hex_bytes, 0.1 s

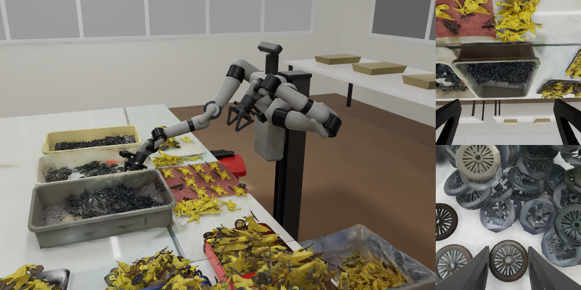R -432 812 1775, -51 76 -41, -69 -7 72, 37. L 63 488 1567, -52 83 -20, 33 -2 -94, 89. Camera 825, 0 34 94, 100 0 0

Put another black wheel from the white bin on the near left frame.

81E82C7D67EC7FE7FBA7480080080080080080001D
